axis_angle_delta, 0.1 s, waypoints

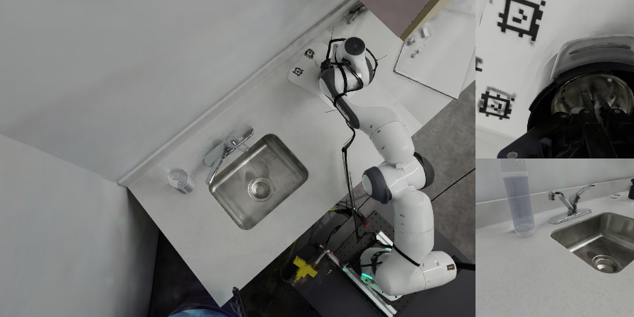R 707 -436 42, 10 -15 -98, 83 55 0, 10. Camera 499 327 1437, 15 -14 -98, -69 -72 0

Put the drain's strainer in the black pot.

position: -0.2 0.1 0.2; rotation: -0.87 0.11 -0.48 0.7; gripper: 0.0
